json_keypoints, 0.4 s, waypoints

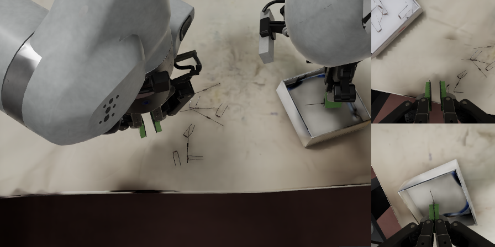R 287 -208 39, -24 -8 -97, 97 -9 -23, 1. L 243 64 60, -1 0 -100, 29 -96 0, 16. Camera -14 2 689, 38 1 -93, -1 -100 -2
{"right": {"points": [315.8, -198.5, 155.6, 277.1, -206.9, 41.8, 297.2, -208.8, 37.0]}, "left": {"points": [244.6, 64.1, 180.1, 248.7, 46.5, 60.1, 238.1, 81.4, 60.1]}}

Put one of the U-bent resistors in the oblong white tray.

{"right": {"points": [314.3, -198.7, 157.5, 276.4, -207.0, 43.6, 295.7, -208.7, 39.0]}, "left": {"points": [245.9, 63.7, 179.7, 250.6, 46.1, 59.6, 239.8, 81.3, 59.7]}}
